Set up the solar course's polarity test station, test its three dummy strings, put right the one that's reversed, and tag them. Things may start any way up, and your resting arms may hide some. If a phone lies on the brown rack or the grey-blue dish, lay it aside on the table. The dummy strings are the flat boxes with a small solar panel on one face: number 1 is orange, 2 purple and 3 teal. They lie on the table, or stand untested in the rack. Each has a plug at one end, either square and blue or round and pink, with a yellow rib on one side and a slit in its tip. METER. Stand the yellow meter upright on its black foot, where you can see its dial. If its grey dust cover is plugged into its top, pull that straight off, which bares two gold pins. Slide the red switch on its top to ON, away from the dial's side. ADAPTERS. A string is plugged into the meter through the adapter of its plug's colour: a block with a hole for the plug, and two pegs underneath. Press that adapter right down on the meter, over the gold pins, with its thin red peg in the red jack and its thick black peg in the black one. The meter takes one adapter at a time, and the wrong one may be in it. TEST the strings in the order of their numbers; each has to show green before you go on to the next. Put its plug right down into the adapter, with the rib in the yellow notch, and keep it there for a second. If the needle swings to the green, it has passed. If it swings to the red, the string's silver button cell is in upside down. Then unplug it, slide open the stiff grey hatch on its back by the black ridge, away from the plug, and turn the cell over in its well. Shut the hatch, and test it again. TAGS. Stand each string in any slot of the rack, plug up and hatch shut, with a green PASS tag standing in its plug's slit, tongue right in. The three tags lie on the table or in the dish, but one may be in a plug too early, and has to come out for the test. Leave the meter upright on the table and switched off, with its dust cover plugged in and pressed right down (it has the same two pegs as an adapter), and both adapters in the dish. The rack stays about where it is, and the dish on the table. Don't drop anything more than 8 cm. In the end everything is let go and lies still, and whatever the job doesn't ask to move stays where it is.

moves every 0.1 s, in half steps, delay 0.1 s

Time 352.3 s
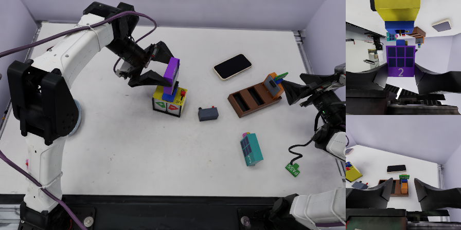C563 R593636352461499592592499539068 L506632348576559473533500594072

L497504501
L497508501501500498490
L498512499
L498514499501500498490
L501504503
L500496506
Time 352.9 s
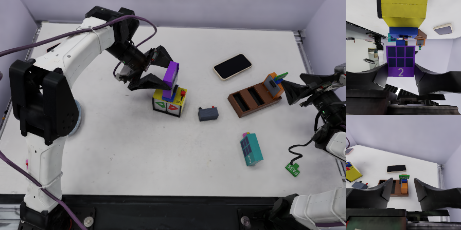C563 R593636352461499592592499539068 L505636347576558471533504594072

L502492507505500498490
L500492506505500498490
L502492507505502498490
L502492507507500498490
L502492507507500498490
L502494507507500498490
L500494506
L500494504
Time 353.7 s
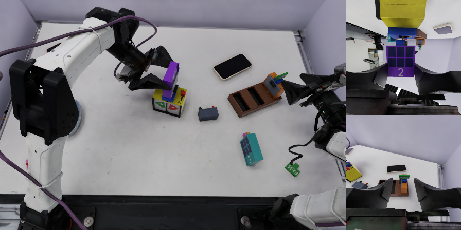C563 R593636352461499592592499539068 L505636347576558471534503594072

L499494502
L499494502
L499494502
L500494500
L500496500
hold
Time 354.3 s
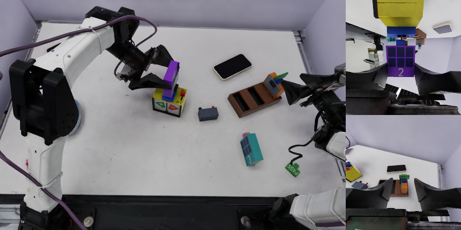C563 R593636352461499592592499539068 L506635348576558472534502594072

hold
L498492499
L498488499
L497492501
L497500501
L498506499
L496508499
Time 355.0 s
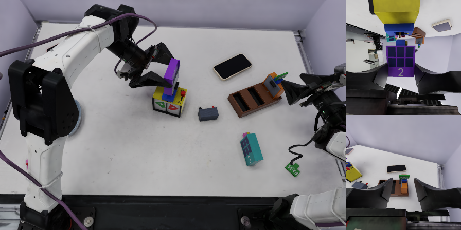C563 R593636352461499592592499539068 L506634348577558473534499594072

L496506499
L496508499
L496506499
L496506499
L496506499
L496506499
L498506499
L498506499
L497506501
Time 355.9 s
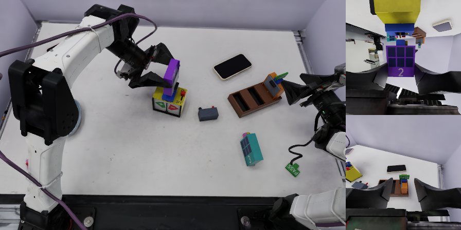C563 R593636352461499592592499539068 L506634348577558472534500594072

L499506502
L499506502
L497506503
L495508502
L495508502
L497508501
